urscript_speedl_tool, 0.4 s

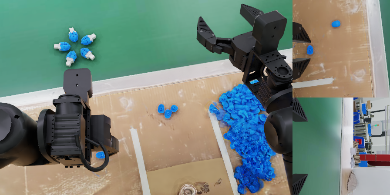R 172 651 472, -34 31 89, 94 3 35, 104. L -106 718 151, -1 100 1, 100 1 5, 34. Camera 768, 0 93 36, 100 0 0

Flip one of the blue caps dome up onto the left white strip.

speedl(in_tool([-0.015, -0.068, -0.051, 0.33, -0.26, 0.28]), a=5) # right
rq_move(180) # right
speedl(in_tool([0.000, -0.002, 0.060, 0.00, 0.00, -0.03]), a=5) # left
rq_move(175) # left
